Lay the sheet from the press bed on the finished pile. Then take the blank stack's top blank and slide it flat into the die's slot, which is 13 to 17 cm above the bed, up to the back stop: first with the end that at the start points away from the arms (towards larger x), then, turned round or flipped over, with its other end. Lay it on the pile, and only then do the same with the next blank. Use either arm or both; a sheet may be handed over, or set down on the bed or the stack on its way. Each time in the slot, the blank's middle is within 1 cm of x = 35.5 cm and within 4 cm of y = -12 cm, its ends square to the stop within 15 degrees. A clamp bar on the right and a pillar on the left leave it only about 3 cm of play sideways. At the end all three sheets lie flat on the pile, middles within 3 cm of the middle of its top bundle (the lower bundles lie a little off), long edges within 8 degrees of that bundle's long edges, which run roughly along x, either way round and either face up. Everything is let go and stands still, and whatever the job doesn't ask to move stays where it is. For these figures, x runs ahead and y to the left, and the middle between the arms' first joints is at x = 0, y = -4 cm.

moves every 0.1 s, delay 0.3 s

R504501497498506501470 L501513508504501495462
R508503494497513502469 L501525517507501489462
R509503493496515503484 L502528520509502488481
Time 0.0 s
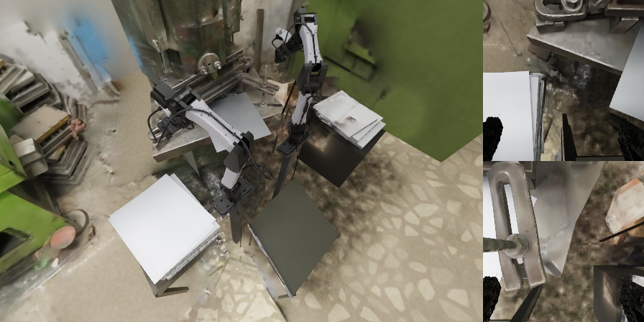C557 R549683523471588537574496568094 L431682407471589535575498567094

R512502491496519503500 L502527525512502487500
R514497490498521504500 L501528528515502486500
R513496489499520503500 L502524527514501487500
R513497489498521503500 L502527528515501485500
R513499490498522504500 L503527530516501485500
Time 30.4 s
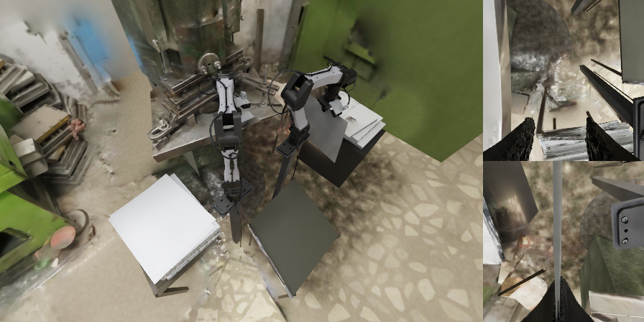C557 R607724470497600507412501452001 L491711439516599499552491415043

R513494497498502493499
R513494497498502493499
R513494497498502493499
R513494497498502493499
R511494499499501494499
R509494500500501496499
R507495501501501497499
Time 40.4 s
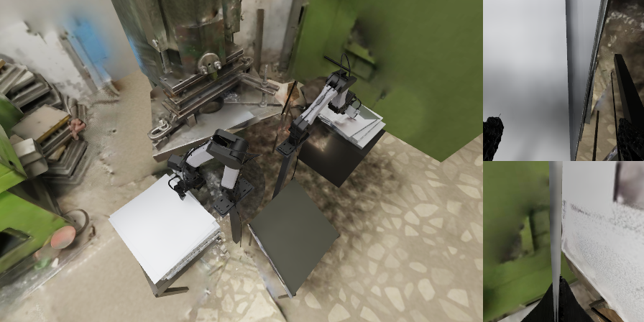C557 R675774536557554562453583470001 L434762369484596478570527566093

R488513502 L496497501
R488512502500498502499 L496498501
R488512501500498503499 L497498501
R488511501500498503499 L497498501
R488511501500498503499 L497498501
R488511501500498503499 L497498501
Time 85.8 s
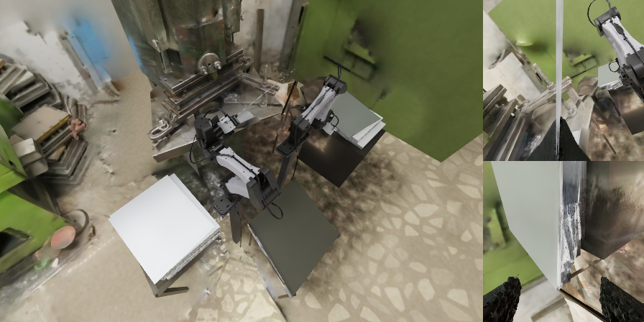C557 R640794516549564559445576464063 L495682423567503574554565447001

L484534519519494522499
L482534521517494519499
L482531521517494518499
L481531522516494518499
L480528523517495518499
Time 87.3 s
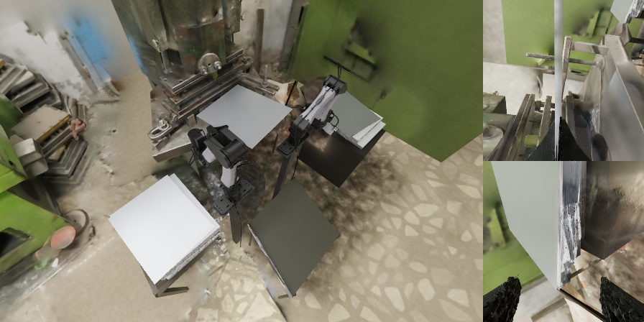C557 R640794516549564559445576464063 L483715436565503576505600492001

L489501512504498504499
L490499511505498504499
L492497510505498505499
L494496508504498504499
L495493507504498504499
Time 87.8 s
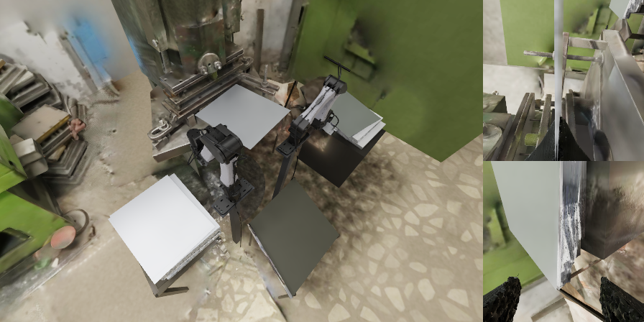C557 R640794516549564559445576464063 L481717438565503576502600494001

L495494506503498503499
L495494506503498503499
L495495506503498503499
L496495506503498502499
L496495506503498502499
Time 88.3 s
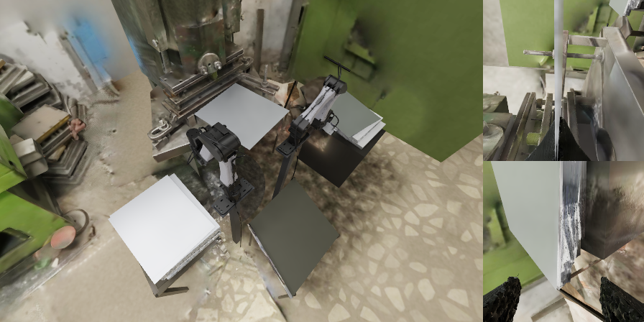C557 R640794516549564559445576464063 L481718439565503576500600496001

L496495506502498502499
L496495505
L496495505
L496495505
L496494505502498502499
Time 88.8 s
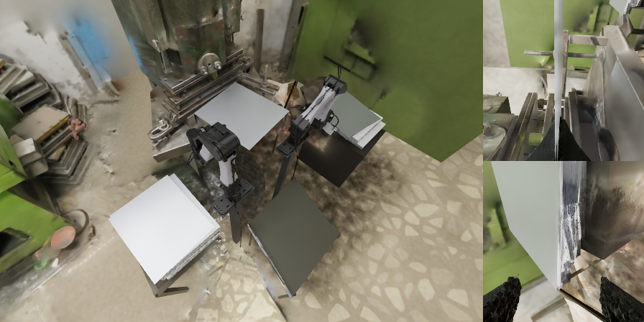C557 R640794516549564559445576464063 L480717439565503576499600497001

L496494505502498502499
L497494505502498502499
L488494514503500503499
L479493522504501504499
L471495529503502503499
L469499531501501501499
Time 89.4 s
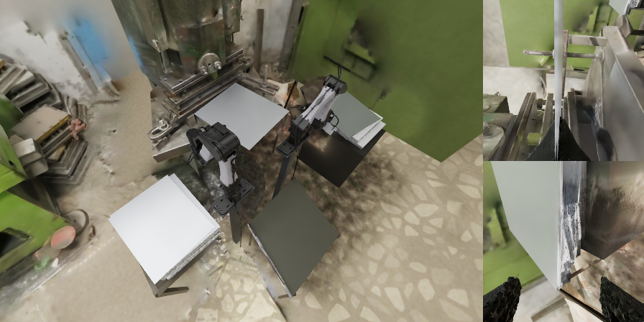C557 R640794516549564559445576464063 L480718439565503576500600497001

L471504529499501499499
L473506526
L481505518
L484504516498500498499
L485503515498501498499
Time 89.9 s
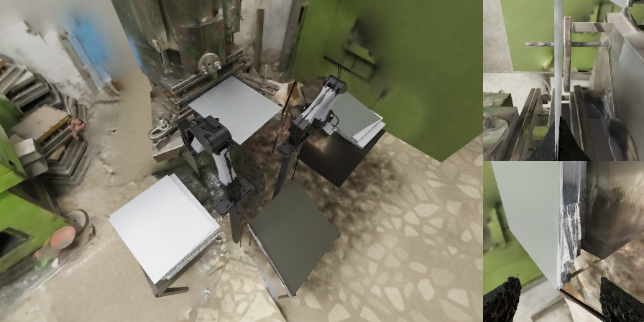C557 R640794516549564559445576464063 L470716450568502573496600501001

L485503515
L487504514
L490503511
L491504510498501498499
L492503509
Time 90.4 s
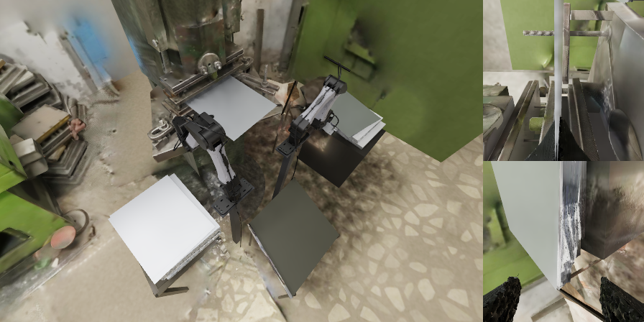C557 R640794516549564559445576464063 L464717455568502573496600501001

L492503508
L493502508
L492502508
L493501507
L494502506
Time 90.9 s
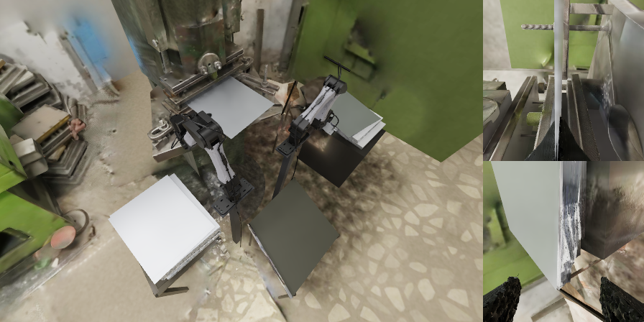C557 R640794516549564559445576464063 L462718458569502573497600500001

L495502505
L496502504
L496502504
L496502504
L496502504
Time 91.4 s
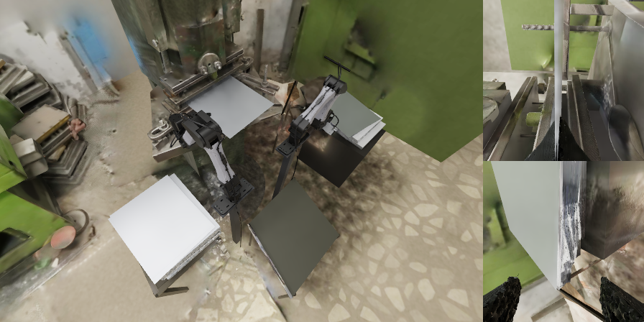C557 R640794516549564559445576464063 L461718459570502571497600500001

L496502504
L496502504
L496501504
L497501503
L497500503
L497500503
L497501503
L497501503
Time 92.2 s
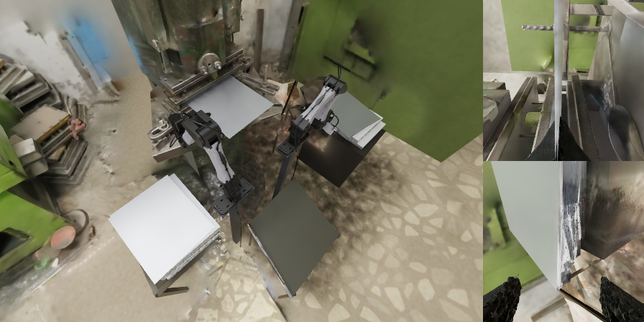C557 R640794516549564559445576464063 L460718459570502571497600500001

L497500503
L497501503
L497501503
L497500503
L497501503
L506498494
L515496486498497499499
L525496476498496499499
L533492468500496500499
L530488471502497502499
L529487472503496503499
L530486472503494503499
L528486474503494503499
L523482479497495498499
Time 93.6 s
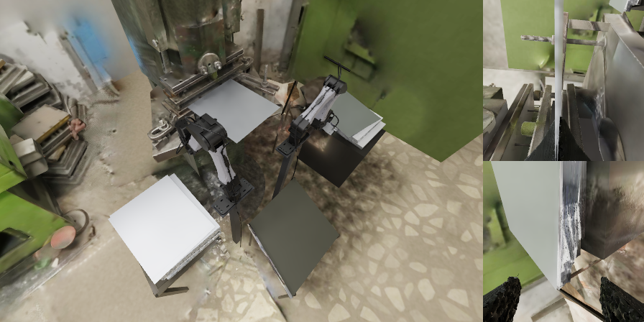C557 R640794516549564559445576464063 L469719450569502573501600496001

L517479485491495492499
L515481487485495486499
L516488486479496480499
R496510496495500505500 L517497487475498476499
R492519492491499509500 L518500488473500475499
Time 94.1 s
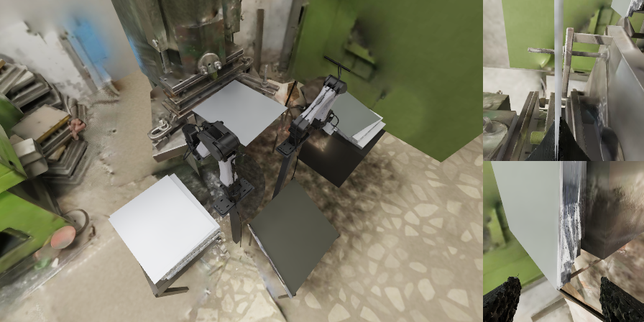C557 R640794516549564559445576464063 L478713441566503575502600495001

R487527486487499513500 L521500488473502475499
R485529484486498515500 L524499487474504476499
R485527484486497515500 L527494485475506477499
R485525485486497515500 L528490484476506478499
R482522486486496515500 L533483480477507479499
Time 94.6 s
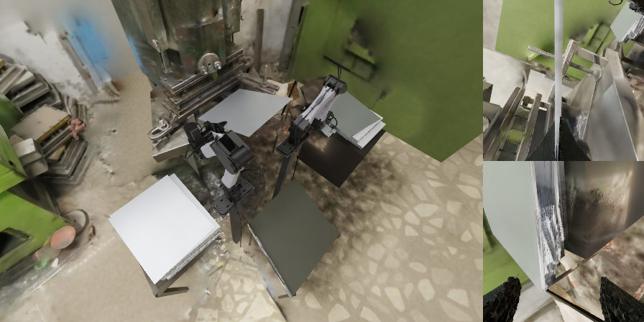C557 R637799513543572554439567459063 L483708437567505574525592471001

R479521485486496516500 L537478477478509480499
R479518484487496516500 L541474475479511482499
R479516484488496516500 L543473474479513483499
R482512487490496514500 L538477476482511485499
R480510485489496515500 L537483481480512488499
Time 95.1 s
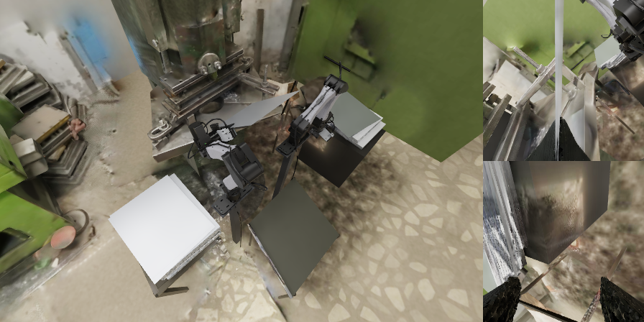C557 R631808506530587540430548448063 L493705431572509569542573446001

R477510484488496516500 L538487487478513491499
R475508482488497517500 L525497504478509496499
R475506482489497517500 L511509517480504500499
R476504483490497516500 L500517522483500503499
R477502483491498516500 L495520526487498505499
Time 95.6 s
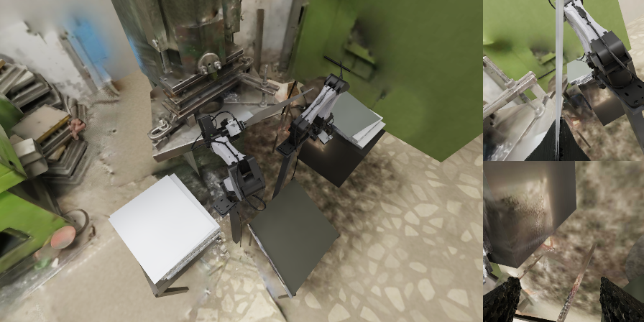C557 R625813500516594529425531441063 L506698427581516556542552425001

R477501484491498515500 L496516527491498506499
R476500484491498515500 L498511529494500505499
R475498484491498516500 L502510531495501504499
R475496483491498516500 L504510534496500504499
R475495483491498516500 L506510534497500503499
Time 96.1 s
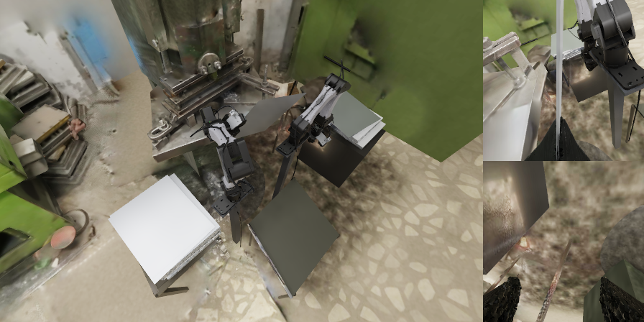C557 R618815494502598519423513438063 L504710437576538553542532415001

R476481492491494512500 L511511534498500503499
R478468502492490508500 L514510535499500503499
R480457509493487505500 L517510535499500503499
R480469504494489505500 L514499528
R475472496491490506500 L515501526502500500499
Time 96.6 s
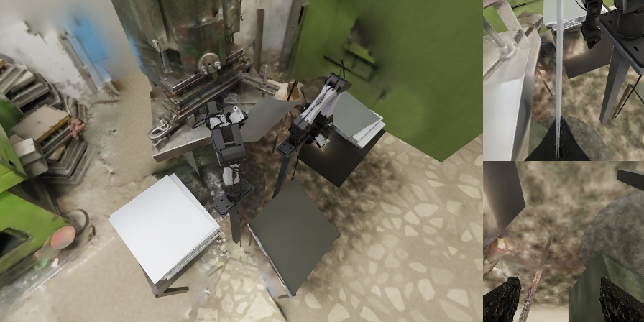C557 R613813490491599510424499436063 L504723447570555546542521412001

R471472489488489506500 L518504526501499501499
R471462492488487504500 L523511528499499503499
R477470493490489503500 L520504523
R476471489489490502500 L518507520500498502499
R474471485488490502500 L518509519500497503499
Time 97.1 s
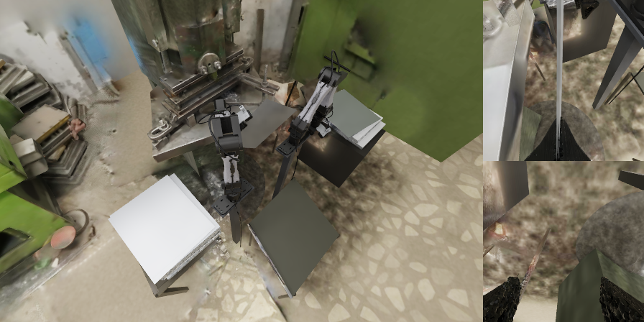C557 R611799498491599510433501426063 L508734454564566539542513410001

R472462487488488501500 L521515521498496505499
R477471488489490501500 L519507519501498503499
R477472484489490502500 L520509517500497503499
R476471482488490502500 L522510518500496504499
R474461486489488500500 L527516519499495506499
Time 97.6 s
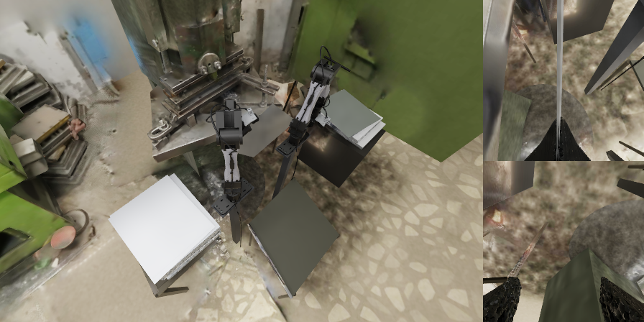C557 R606785503495600508444504417063 L514746455556577531543505410001

R480468488491490500500 L523509518501496503499
R481468487491490500500 L514499517504496500499
R480467485491490500500 L507489518506497498499
R476459487491488499500 L505485520508498497499
R482466490493491499500 L506485519509498497499
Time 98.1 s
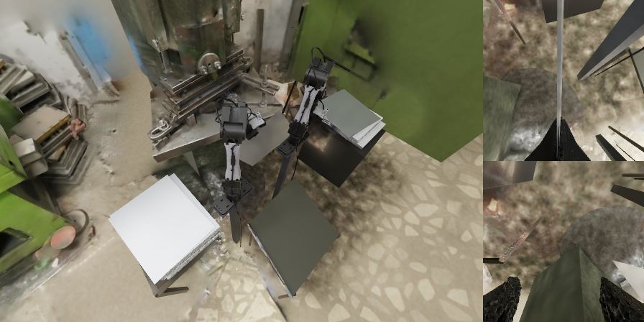C557 R599773503496600504455502411063 L521756455547585523544499410001

R482467487493491499500 L507486517508499497499
R479467482492490499500 L506487515507499497499
R474459482492488499500 L506487515508499497499
R481467485493491499500 L506487515508499496499
R482467482493491499500 L507487515508499496499
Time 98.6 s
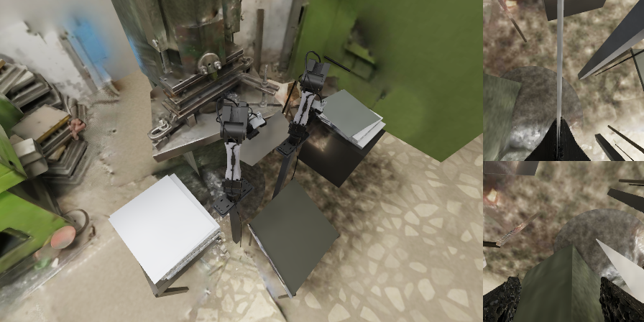C557 R593762503498600504465503406063 L521756456546586523546500411001

R480467477492490500500 L507487515508500496499
R475460477494488499500 L507487515508500496499
R482467481495491499500 L507487515508500496499
R482468478494491499500 L507487515508500496499
R481468474493491499500 L507487515508500496499
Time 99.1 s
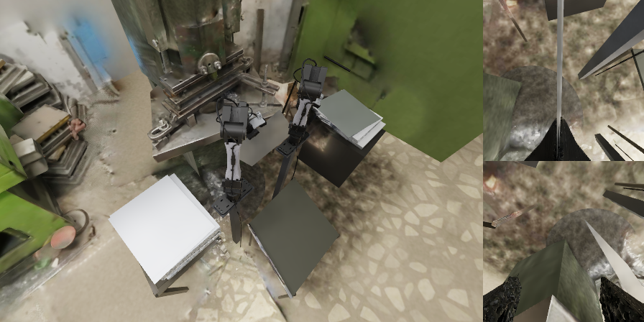C557 R585749501499600504477504403063 L521756456546586524546500411001

R476461473494488499500 L507487515508500496499
R483469477495491499500 L507488514507500497499
R483470473495491499500 L506489512506500497499
R482470469494491499500 L505490509505500497499
R479465469495489499500 L504491507504500498499
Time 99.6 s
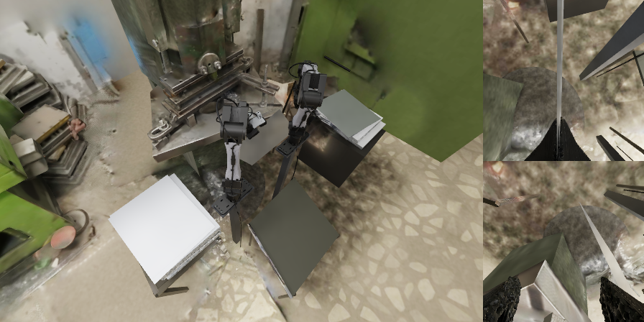C557 R577737498500600508490508401063 L521756457546585525546501411001

R484469474496492499500 L504491506503501498499
R488476473494493499500 L504492506503501498499
R489481472493494499500 L503492506503501498499
R489480474494494499500 L503492505503501498499
R491480476496495499500 L504492505503501498499
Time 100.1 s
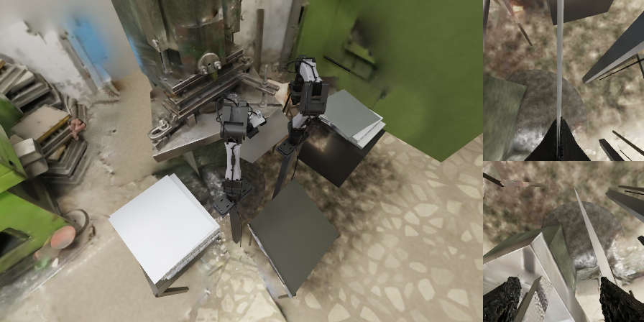C557 R570727494498599510502511401063 L521755458546584527547503412001

R494483478496497499500 L504492505503501498499
R495486480495498499500 L504492505503501498499
R496487481495499499500 L504492505503501498499
R496487483496499499500 L504492505503501498499
R496486483496499499500 L503492505503501498499
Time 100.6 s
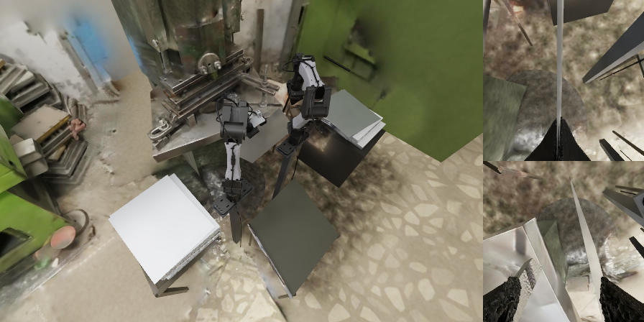C557 R565722489497599510511510401063 L521755458546584527547503412001

R496486483497499499500 L503493505503501498499
R498488484496499499500 L502494504503500498499
R500491485496500499500 L502495503
R501493486496501499500 L502495502
R501493488496501499500 L502496501
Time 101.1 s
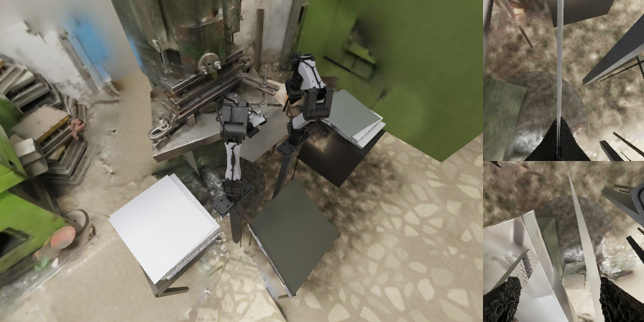C557 R563719487497599510514510402063 L522754459547584528547503412001

R501493488496501498500 L501496501
R501493488496501498500 L501496501
R501493488496501499500 L501496501
R502493489496501498500 L501496501
R502493489496501498500 L501496501
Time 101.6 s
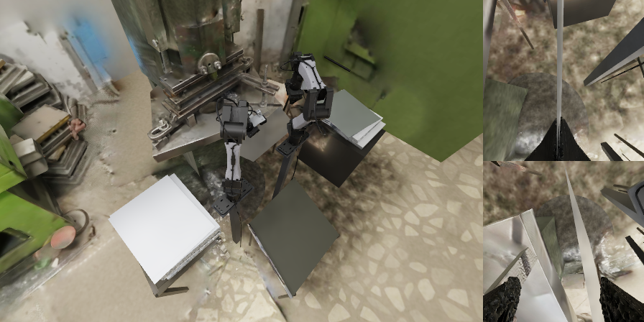C557 R563719487497599510514510402063 L522754459547583529547504412001

R502493489496501498500 L501496501
R502494489496501498500 L501496501
R502494489496501498500 L500497500
R503495490497501499500 L500497500
R503496490496501499500 L500498500
R503496490497501499500 L500498499
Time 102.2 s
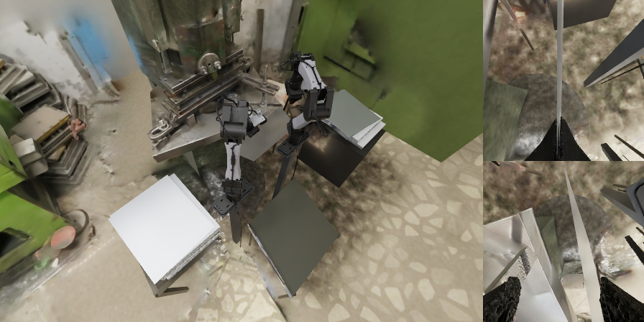C557 R563718486497600509514510402063 L522754460548583529547504412001

R502496490497500499500 L500498499
R502496491497500499500 L500498499
R502496491497500499500 L500498499
R502496491497500499500 L500498499
R502496491497500499500 L499498499
R502496491497500499500 L500498499
R502497492 L500498499
R502499494 L500498499
R502500496
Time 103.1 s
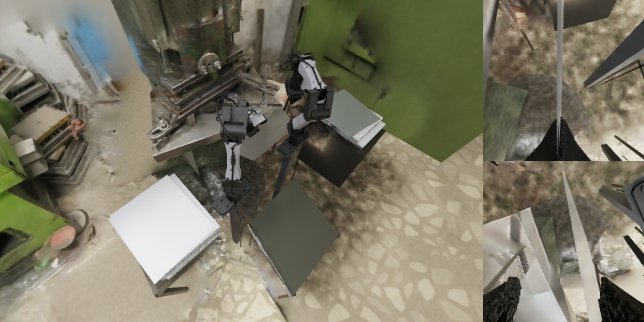C557 R563718486497600508514509401063 L522754460548583529547504412001

R502500498 L500498499
hold
hold
L499502498
L499503498
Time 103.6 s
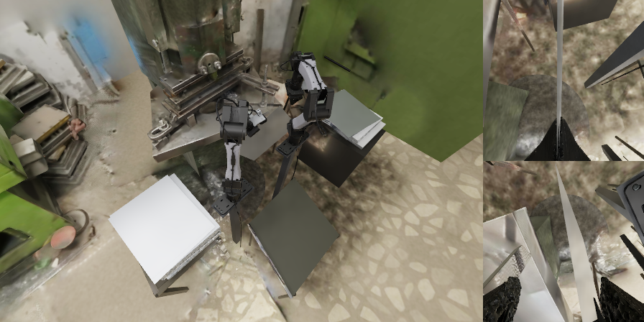C557 R563717484497600507514507401063 L522753460548582530547504412001

L499503498
R489506493498495500500 L500503498
R477512486496489501500 L499503498
R473515483495488501500 L499502498
R470519480494488502500 L499502498
R466519481494487502500 L500503498
R471516485495490503500 L500503498
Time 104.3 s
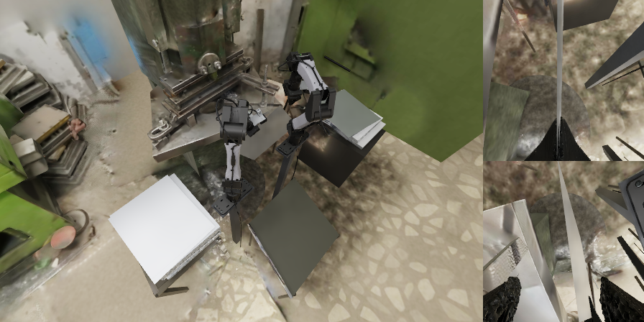C557 R559717482497600506523507403063 L522753460548582530547505412001

R469518486496491504500 L499503498
R466521485495491505500 L499503498
R465522485495490505500 L499503498
R473528492496496505500 L500502498
R482535498497501504500 L500503498
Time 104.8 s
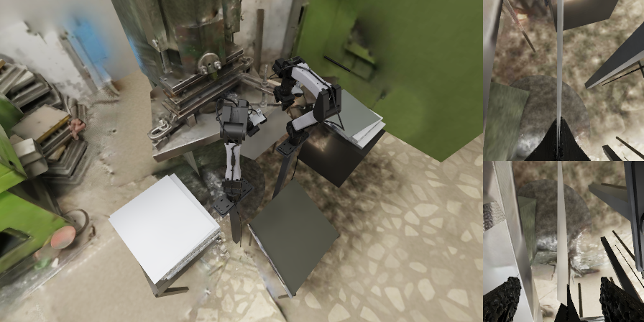C557 R548721475497600501542502409063 L522753460548582530547505412001

R486541500497503504500 L500503498
R486542502498502504500 L499502498
R486530503499501505460 L499503498
R486519503499501505460 L499502498
R487510502499501505460 L500502498
